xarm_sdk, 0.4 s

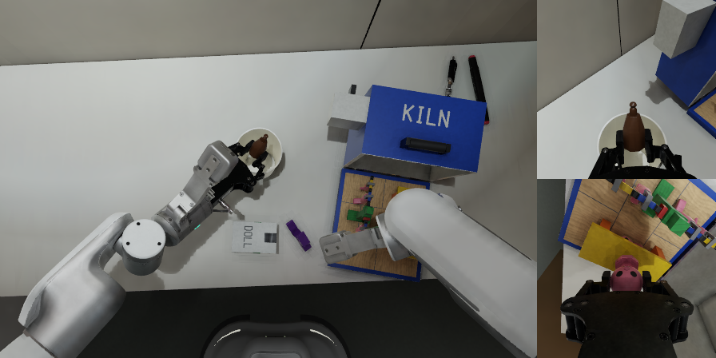R 518 -235 120, 12 -28 -95, 94 35 1, 37. L 634 46 136, 68 -60 -42, -66 -75 0, 23. Camera 444 10 866, 19 1 -98, 1 -100 -1
right.set_servo_cartesian([517.6, -234.6, 119.8, 179.4, 17.6, 110.4])
right.set_gripper_position(450)
left.set_servo_cartesian([634.1, 45.7, 135.7, 179.7, -65.1, -41.3])
left.set_gripper_position(283)

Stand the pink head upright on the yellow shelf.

right.set_servo_cartesian([521.7, -244.9, 114.1, 179.7, 20.2, 111.0])
right.set_gripper_position(281)
left.set_servo_cartesian([634.0, 46.1, 135.2, 179.5, -64.9, -41.1])
left.set_gripper_position(124)
